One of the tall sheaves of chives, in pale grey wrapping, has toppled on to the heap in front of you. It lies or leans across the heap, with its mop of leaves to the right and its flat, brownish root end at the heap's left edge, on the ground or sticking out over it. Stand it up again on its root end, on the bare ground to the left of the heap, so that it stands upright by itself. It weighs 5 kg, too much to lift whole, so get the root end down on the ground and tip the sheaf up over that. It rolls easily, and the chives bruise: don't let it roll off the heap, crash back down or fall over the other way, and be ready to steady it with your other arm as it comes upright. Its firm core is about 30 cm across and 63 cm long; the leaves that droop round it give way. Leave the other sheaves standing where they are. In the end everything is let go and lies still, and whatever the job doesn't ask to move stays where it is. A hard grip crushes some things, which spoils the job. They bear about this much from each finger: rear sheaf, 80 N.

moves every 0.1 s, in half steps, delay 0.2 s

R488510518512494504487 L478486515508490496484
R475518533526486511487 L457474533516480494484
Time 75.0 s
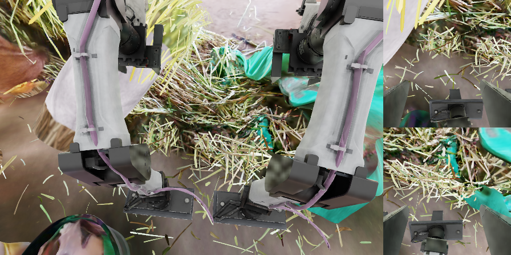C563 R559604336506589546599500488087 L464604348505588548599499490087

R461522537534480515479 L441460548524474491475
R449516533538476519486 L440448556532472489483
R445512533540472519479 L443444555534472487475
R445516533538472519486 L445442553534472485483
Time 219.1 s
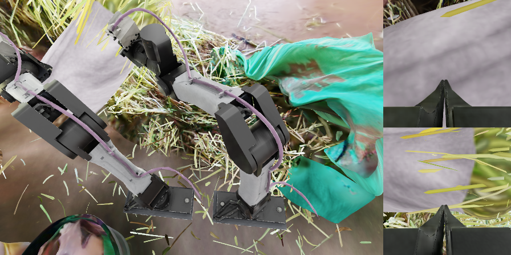C563 R442608381426502567562465570000 L371630379474538589584463540000

R437502534504508496500 L603600481479522469500
R433508532502508494500 L605602477477522467500
R425508534502508494500 L609604475477524467500
R441506528502506496500 L600602483479522467500
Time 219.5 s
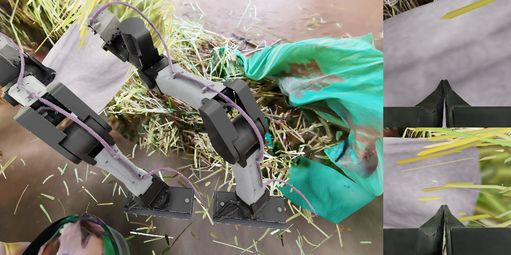C563 R433606385428502569564463568000 L375630375474540588584465541000

R457514519502506496500 L592602488481522465500
R453512525500506494500 L592602488481522465500
R439508530502506494500 L596602485481522465500
R433510526502506496500 L598604483479522465500
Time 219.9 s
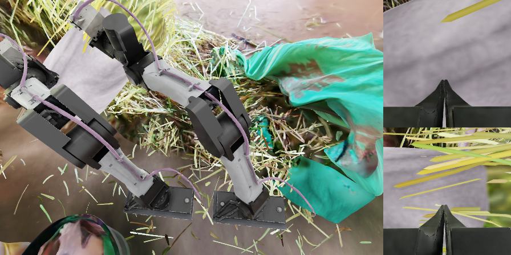C563 R425604388429502571565461566000 L378631372474542587585467541000

R450520517502504496500 L594604486481522465500
R460522517500504496500 L592604488481522463500
R463518519500504496500 L592604488481522463500
R462516517 L594606484481522463500
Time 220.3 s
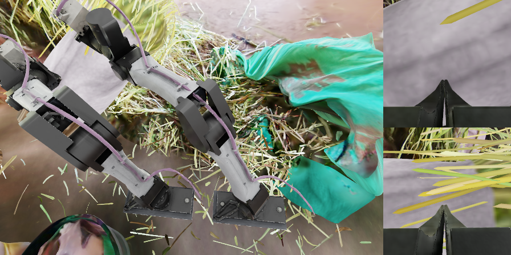C563 R418603391430501571565460564000 L380631371474542587585468541000

R462522513 L596606485481522463500
R466526511500502494500 L594606484481520461500
R468526509500502494500 L594606486481520461500
R470526509 L592606488481520461500
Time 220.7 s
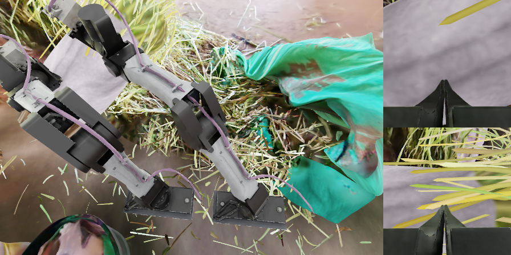C563 R414601393431500572566459563000 L381631370474543587586470541000

R470526509 L592606488479520461500
R470528509 L592606488479522461500
R476530507 L592606488481520461500
R480532505 L590606490481520461500
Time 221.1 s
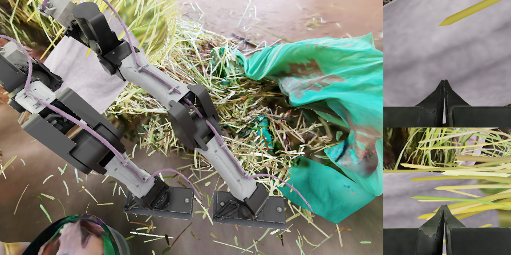C563 R411600394431500573566458563000 L382631369474543586586470541000

R484532504 L590606490481520459500
R484530502 L588606492481520459500
R484532502 L588606492481520459500
R484532502 L588606492481520459500
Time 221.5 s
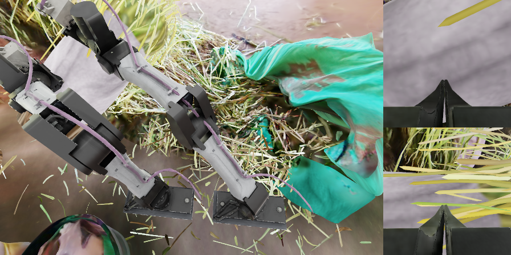C563 R411600394431500573566458562000 L382631369474543586586470541000

R486530502 L588606492481520459500
R492522502 L588606492481520459500
R498506502 L588606492481520459500
R502494500 L588606492481520459500
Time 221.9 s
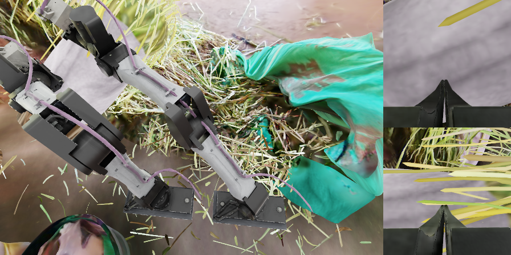C563 R408605395431503573565457563000 L382631369474543586586470541000

R502492500 L588606492481520459500
R502496500 L588606492481520459500
R502496500 L588606492481520459500
R502496500 L588606492481520459500
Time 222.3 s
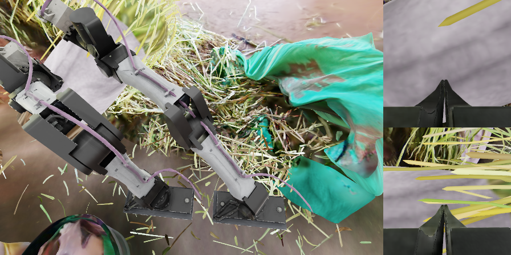C563 R409605395431502573565457563000 L382631369474543586586470541000

R502496500 L588606492481520459500
R502496500 L588606492481520459500
L588606492481520459500
R502496500 L588606492481520459500
L588606492481520459500
L588606492481520459500
L588606492481520459500
L588606492481520459500
R490522514 L584602492481520461500
R479546525 L582598494483520464500
R479550525 L582598494483518464500
R487574524494502494500 L580594494483518464500
R497576520494504492500 L576592494483518466500
R503566520494506494500 L576590494483518466500
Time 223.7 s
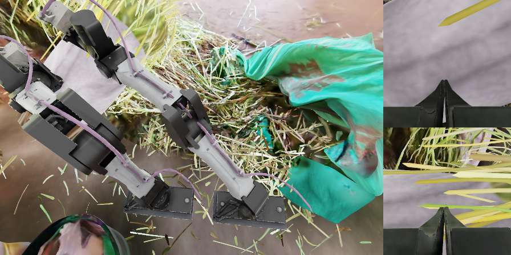C563 R406609397431502573565457563000 L382631369474543586586470541000

R507580520492506490500 L576592494483518466500
R508578518490506490500 L576590494483518466500
R508576516490506490500 L576592494483518466500
R508576516488506488500 L576592494483518466500
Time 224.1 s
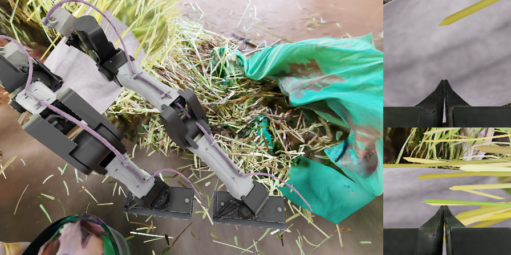C563 R406610398432499573566457561000 L382631369473543586586471541000

R508576516488504488500 L576592494483518464500
R510574514488504488500 L578592494483518464500
R510574514488504488500 L576592494483518464500
R508574514488504488500 L576592494483518464500
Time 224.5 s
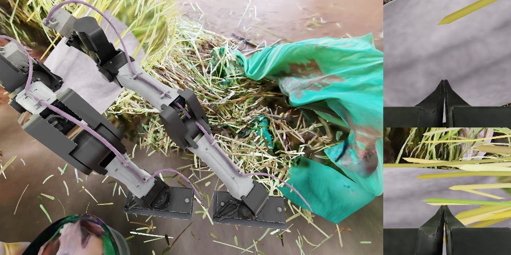C563 R405610398432499573567457561000 L382631369473543586586471541000

R508572514486504488500 L576592494483518466500
R508572514486504488500 L576590494483518466500
R508566514488504490500 L576592494483518464500
R510574516488506488500 L576592494483518464500
R513582520486508486500 L576590494483518464500
R515590524484508486500 L566582498485516470500
R517598526484510484500 L558572504487514474500
R521604531482512484500 L548564507489512476500
R523612533482512482500 L540560509491510480500
R523612533482512482500 L540562509491510480500
R523612533482512482500 L534556511490508482500
R523612533482512482500 L528550513492506484500
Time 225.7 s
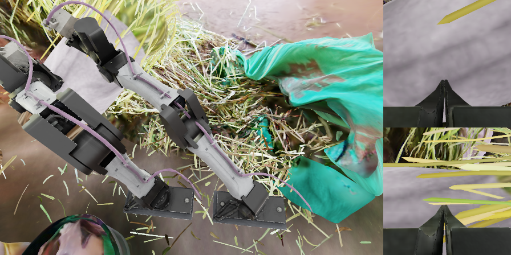C563 R405611398432499573567457561000 L382631369473543586586471541000

R523612533482512482500 L524546515492506486500
R523612533482514482500 L526546513492506486500
R523612533482514482500 L526544511492506486500
R523610533482514482500 L524540511492506486500
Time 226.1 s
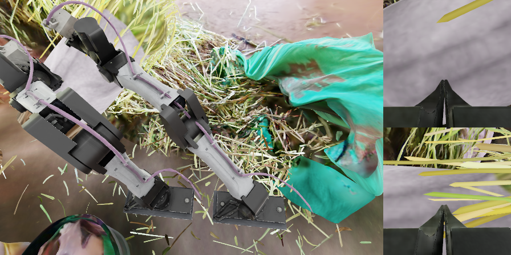C563 R405611398432499573566457561000 L381631370472542586586472542000

R523610535482514482500 L522538511492506488500
R523608535482514484500 L518534510494506488500
R523608535484514484500 L518532510494506490500
R523608535484514484500 L518532508494506490500
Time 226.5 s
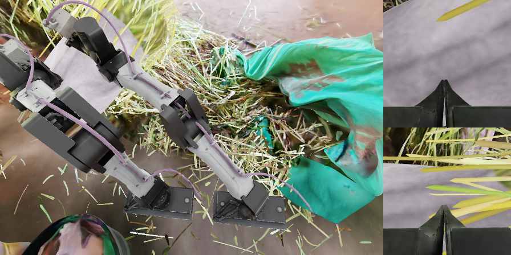C563 R405611398432500573566457562000 L380631370471542586586472542000

R523608535484514484500 L520534509494506488500
R523608533484514484500 L520534509494506488500
R523608533484514484500 L520534509494506488500
R523608533484514484500 L520534509494506488500
R523608533484514484500 L520534509494506488500
R523606533484512484500 L520534509494506488500
R523608533484512484500 L520534509494506488500
R523612535484512484500 L512506502496504490500
R523618537484512484500 L502478496498504492500
R523620537484512484500 L498462496500502496500
R525620537482512484500 L480450515506504494500
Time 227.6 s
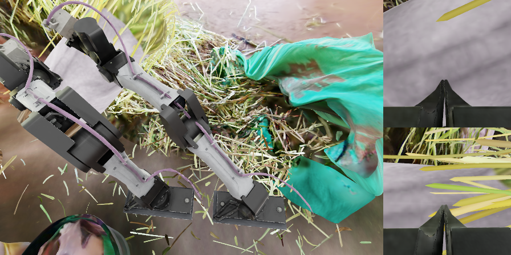C563 R405611398432500573566457561000 L380631371472543586586471543000

R525620537482512482500 L463442535510504490500
R525618535482512482500 L453436545514504492500
R527620537482514482500 L450436557518504492500
R527616537482514482500 L450434565518504492500
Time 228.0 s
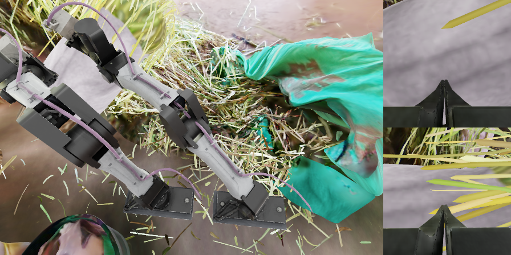C563 R405612398432499573566457562000 L376630374475547585583465544000

R523600533486512486500 L458432561518506492500
R521580529488510488500 L466440567518506492500
R517572522490508490500 L474448573520508491500
R515566520490508492500 L480454570518508492500
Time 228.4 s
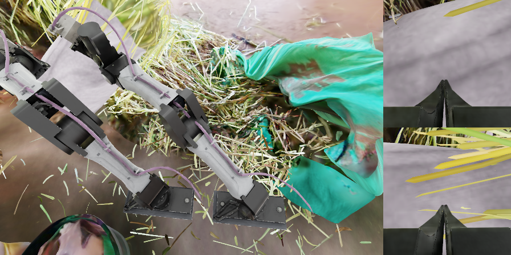C563 R407618400434504575566456561000 L367628384478545586580458542000

R515564520490508492500 L488466572516508492500
R515564520490508492500 L494474572516506492500
R515564520490508492500 L498480568514506494500
R515564520490508492500 L507482550510506494500
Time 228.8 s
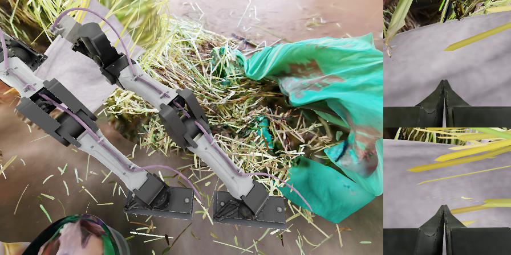C563 R407618400434504575566456561000 L362629396481541589578452539000

R515564520490508492500 L517492532508508494500
R515562520490506492500 L523500523506510496500
R515562520490506492500 L527508521504510496500
R515562520490508492500 L528510515502510494500
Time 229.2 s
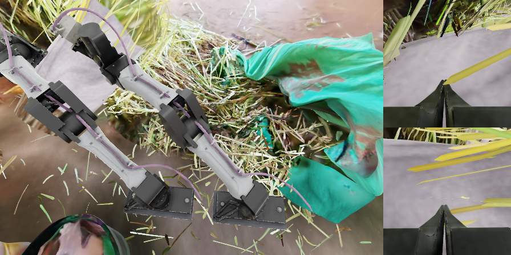C563 R407619400434505575566456561000 L360630401481539590577449538000

R513562520490506492500 L530516513500510494500
R515562520490506492500 L532520515500512494500
R513562520490506492500 L534524513498512492500
R513562520490506492500 L536530513496512490500
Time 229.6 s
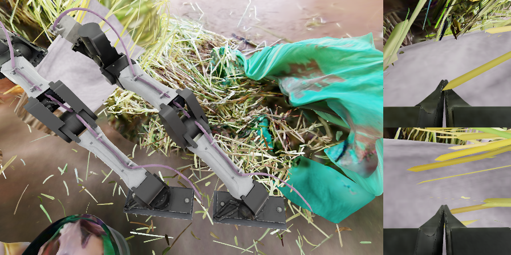C563 R407619400434505575566456561000 L360630402481537591577449537000

R513562520490506492500 L538534513496512490500
R513562520490506492500 L540536515496512490500
R513562520490506492500 L540536513494512490500
R515562520490508492500 L538536513494512490500
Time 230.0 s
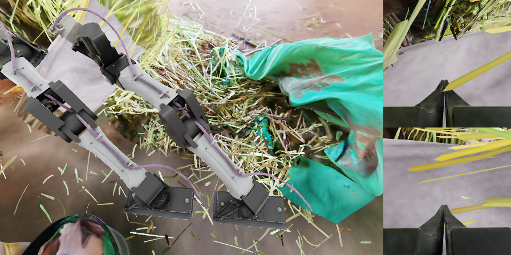C563 R407619400434505575566456561000 L360630402481536591578448536000

R515562520490508492500 L538534513494512490500
R513562520490506492500 L538534513494512490500
R515562520490506492500 L538534513494512490500
R513562520490506492500 L538534513494512490500
R513562520490506492500 L538534513494512490500
R513562520490506492500 L538534513494512490500
R513562520490506492500 L538534513494512490500
R513562520490506492500 L538534513494512490500
R515562520490506492500 L538534513494512490500
R515562520490508492500 L538534513494512490500
R513562520490506492500 L538534513494512490500
R515562520490506492500 L538534513494512490500
R520534511490506492500 L544540513494514488500
R524506501490508492500 L552548515492518484500
R528486493490508492500 L556552515492518482500
R530460487494508494500 L560556518492520482500
R530434483498508498500 L566564518491522480500
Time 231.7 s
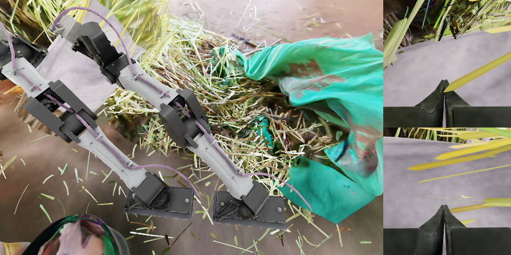C563 R408619399434509575565456562000 L360630401482536592578448536000

R529414479500506502500 L570568518491522478500
R529396477506504510500 L578576518491526474500
R529376473510500518500 L586584518489528470500
R531360469511498522500 L592582512487528472500
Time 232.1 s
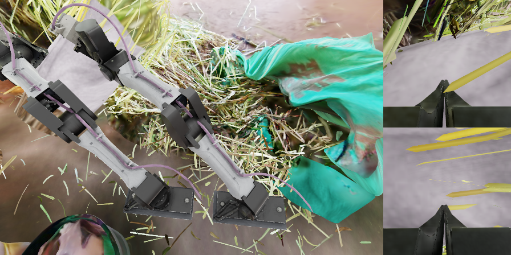C563 R412622397438520576563455563000 L360630401482536592578448535000

R523352475515496526500 L590580512487528472500
R515350476517496526500 L590576512489528472500
R515348472517494526500 L592576506487528472500
R519350464515494526500 L600572497487526474500
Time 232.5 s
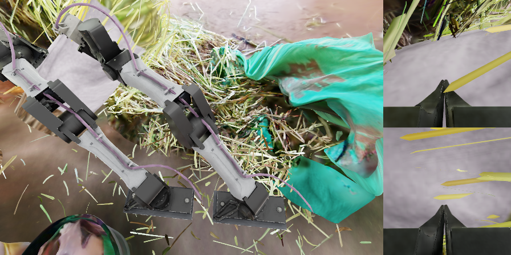C563 R415620397439520577564456563000 L361630401482535592578448535000

R515356468515494526500 L598572499487528474500
R511358472515494524500 L594574504487528472500
R513354468515492526500 L598578501485528472500
R519352464515492526500 L604574491485528474500
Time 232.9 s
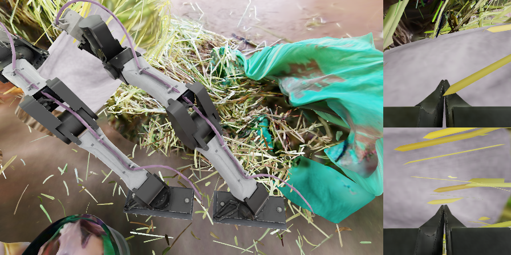C563 R417616395439519577565457562000 L363630399481536591578449536000

R517356466515492526500 L602572495485528474500
R511358470515492526500 L594574504487528474500
R513356466515490526500 L596578503487528474500
R509368466515490524500 L606572489487528476500
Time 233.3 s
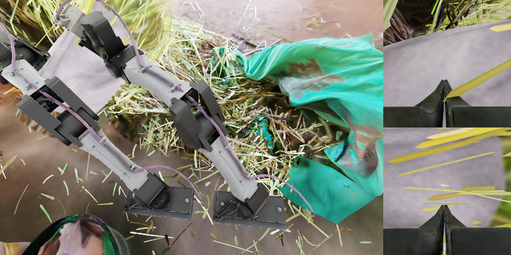C563 R420613394439517578567459562000 L365629396480537591578450537000

R507372468515490522500 L617570475485526476500
R503374470515490522500 L621570469483526476500
R503378472515490522500 L621570465483528476500
R503380472515492520500 L619572467483528476500
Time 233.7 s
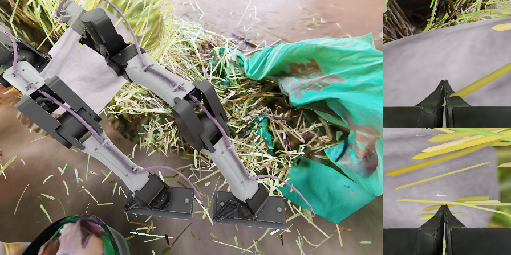C563 R421611394439517577567459562000 L369628390479538590579453539000

R503380472515492520500 L619574467483526476500
R505386474514494518500 L619576465483526476500
R503410480512494516500 L621578459481526475500
R498446488508496510500 L623580455481526473500
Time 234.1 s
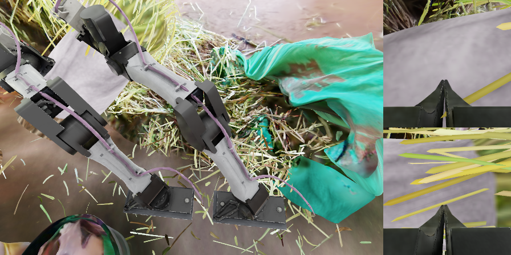C563 R421603392436511576568461562000 L375627384477539589580457540000

R496482494 L623582455481526471500
R494504500 L621586455481526471500
R494506502 L619590455481526471500
R496504502 L617592453479524471500
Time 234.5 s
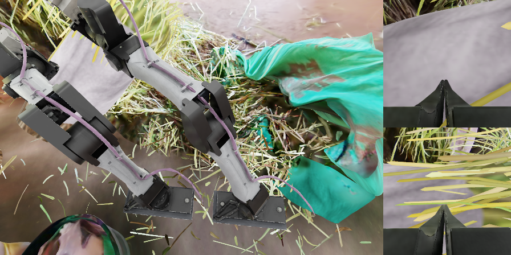C563 R422596390435505575569462562000 L382626377475541588582461542000

R496506502 L615596453479524471500
R498512502 L611598453479522471500
R498514504 L607600453477522471500
R498514504 L591598466479520469500
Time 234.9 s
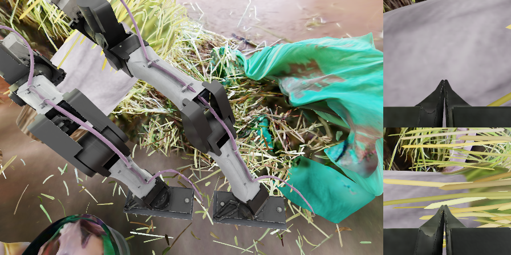C563 R422594390435504575569462562000 L390626370476543587583463541000

R498514504 L583598472479520471500
R498512504 L575594476481518473500
R498512504 L571590476483516476500
R498512504 L569592478481516475500
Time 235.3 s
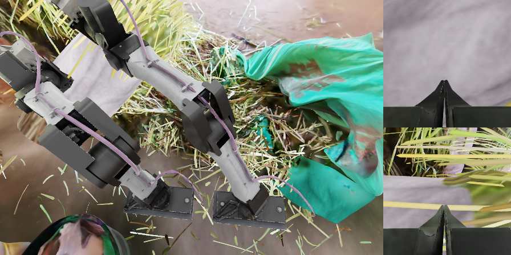C563 R422594390435504575569462562000 L396627364478545586584464540000

R498512502 L565588480483514476500
R498512502 L559588482483514478500
R498512502 L554588483483512478500
R498510502 L552586483481512479500
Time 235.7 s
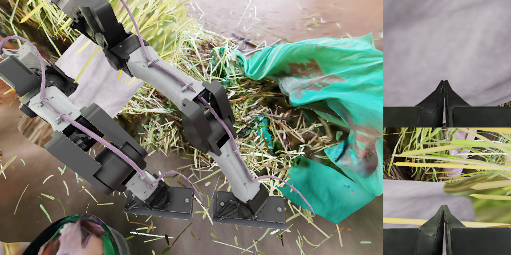C563 R422594390435504575569462562000 L400628361480546586584463539000

R498508502 L550586485481512479500
L544584489483510480500
L538582493482510482500
L536582495482510482500
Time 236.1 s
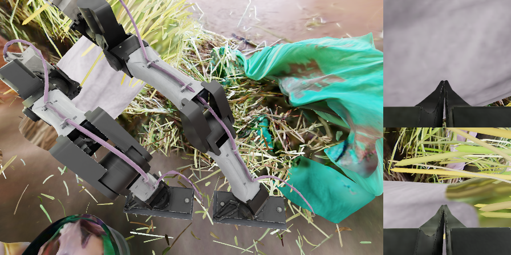C563 R421596391435505575568462562000 L403629359481548586584463539000

L534580495482510482500
L534580497482510482500
L534580497482510482500
L534580497482508482500
L534580497482508482500
L534574495484508484500
L532566493486508486500
R504506510486500506500 L532560491488506486500
R507516520472498513500 L532552491488506488500
R507520528463498521500 L530548491488506488500
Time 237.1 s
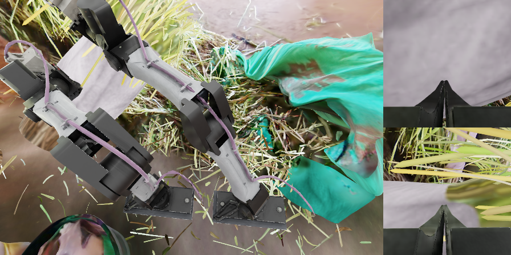C563 R421596391435507575568462563000 L403629359481547586585463539000

R513528536457498525500 L528546491490504488500
R507536528467500519500 L528538489490504490500
R500542516478500513500 L528532489492504492500
R494546504486498506500 L526526487494502492500
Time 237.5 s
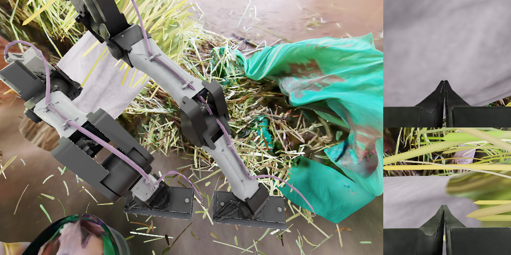C563 R424600396435516574571480567000 L403629359481547586585464539000

R494554502488498500500 L526520487494502494500
R496568502486500496500 L524520487494502492500
R498576504486500494500 L524520489494504492500
R500572504488500494500 L525504475494504492500
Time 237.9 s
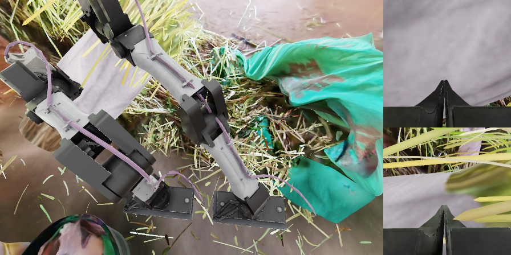C563 R423603397434517573572484568000 L403629359480546586585465539000

R500572504486500492500 L525486461494504492500
R502572502486500490500 L525470449496504492500
R502568502486500490500 L513442450
R502568502486500490500 L482406482510504510500
